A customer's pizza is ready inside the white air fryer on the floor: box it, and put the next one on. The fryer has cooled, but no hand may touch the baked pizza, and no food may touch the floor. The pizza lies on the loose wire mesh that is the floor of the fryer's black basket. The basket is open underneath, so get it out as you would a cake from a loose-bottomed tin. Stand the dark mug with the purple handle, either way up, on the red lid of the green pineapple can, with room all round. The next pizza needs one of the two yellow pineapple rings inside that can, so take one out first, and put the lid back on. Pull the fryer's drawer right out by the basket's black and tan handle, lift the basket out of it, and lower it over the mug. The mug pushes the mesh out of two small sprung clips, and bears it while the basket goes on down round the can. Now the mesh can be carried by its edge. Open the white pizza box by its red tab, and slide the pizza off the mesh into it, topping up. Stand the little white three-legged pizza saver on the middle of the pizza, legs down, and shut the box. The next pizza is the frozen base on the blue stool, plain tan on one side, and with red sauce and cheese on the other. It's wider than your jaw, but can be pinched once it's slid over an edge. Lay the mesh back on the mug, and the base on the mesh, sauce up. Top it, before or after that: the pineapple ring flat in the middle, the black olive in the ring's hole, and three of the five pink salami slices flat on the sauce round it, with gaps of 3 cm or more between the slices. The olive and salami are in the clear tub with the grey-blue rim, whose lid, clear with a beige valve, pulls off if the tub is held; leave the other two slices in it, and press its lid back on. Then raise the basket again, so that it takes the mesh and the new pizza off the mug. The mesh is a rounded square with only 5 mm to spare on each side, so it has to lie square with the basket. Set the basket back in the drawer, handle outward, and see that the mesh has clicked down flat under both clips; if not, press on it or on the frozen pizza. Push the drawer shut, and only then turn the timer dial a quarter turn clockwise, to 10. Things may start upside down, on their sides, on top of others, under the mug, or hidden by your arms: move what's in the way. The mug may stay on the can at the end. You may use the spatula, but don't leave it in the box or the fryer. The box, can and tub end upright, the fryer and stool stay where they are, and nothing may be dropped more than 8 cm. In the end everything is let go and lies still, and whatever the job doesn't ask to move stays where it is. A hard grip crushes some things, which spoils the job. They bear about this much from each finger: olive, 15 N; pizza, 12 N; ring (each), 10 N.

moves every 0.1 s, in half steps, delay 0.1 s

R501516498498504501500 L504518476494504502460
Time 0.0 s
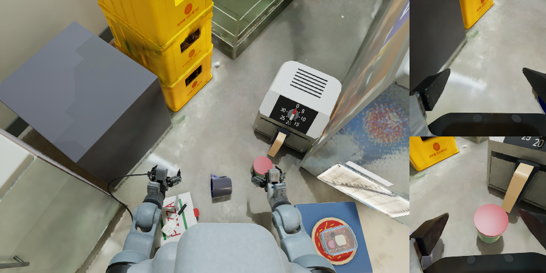C568 R559805340492561579599497512102e588747193 L454807342515559579599497484101e429749191

R503530495498510501500 L505536451488508503460
R503534495498512501500 L505540445488510503460e457474481
R501536496498510501500e493506506 L507538444488510501463e452472484
R503538495498510501500e498506509 L508542442487510504475
R502536493496510501500 L507540444487508504487
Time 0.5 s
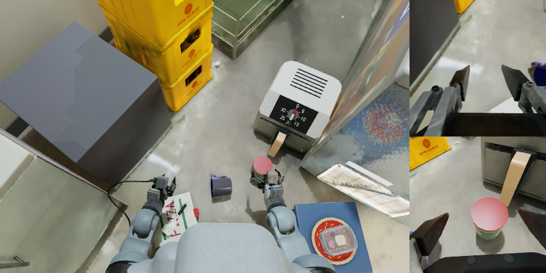C568 R560812339499562578600497504102e584749194 L455815330519566573597498477042e422745188

R501536496496510501500 L507538442488510503500
R501536498498512501500e493508510 L507540438487512504500
R503534495498510501500e501506512 L507538442487512504500e462474492
R500536494498508499500 L506534440488512503500e457472495
R505538495498512499500 L506534434487514506500
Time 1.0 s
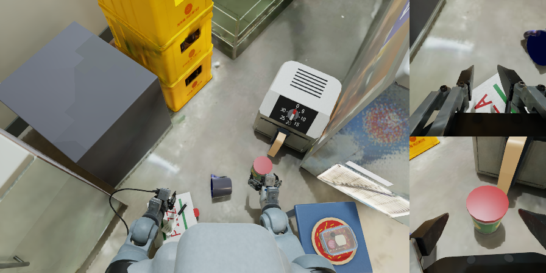C568 R561821338506564577600497495102e582751195 L457824316523574563595498468035e415739185

R500536494496512501500 L507530438487514506500
R503536495496510501500e502506516 L507524438489516505500
R503534497498510501500e512506520 L509522435489518505500
R503532497498508501500 L508520440489516505500
R499522496 L507512465495510504500
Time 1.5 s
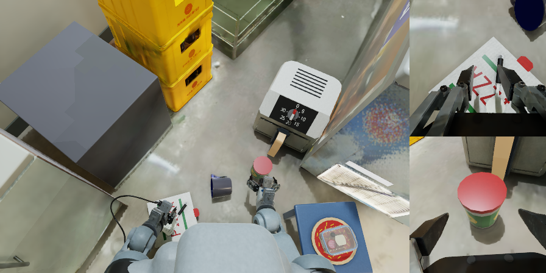C568 R562829337513566574599497485102e580753198 L458831300527581552590498456035e407732183

R500508500 L506510471496508501500
Re522498512 L505510467494508502500e471482508
Re527498513 L501510468495508504500e470482511
L503508474497508503500
L504506478496506501500
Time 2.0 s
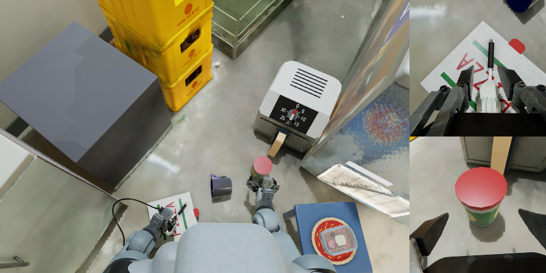C568 R562831337514566574599498484102e582753200 L459834292528584546586498449035e401728184

L503504482496504501500
Re522496511 L504504484496504501500
Re526496511 L504504484498506501500
L502504485499506502500e480490510
L503504487e482492511
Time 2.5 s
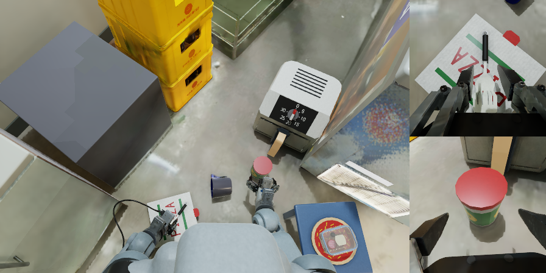C568 R562831337514566574599498484102e584752201 L460835288529586543584498446035e399726185

L504502493
hold
hold
hold
hold
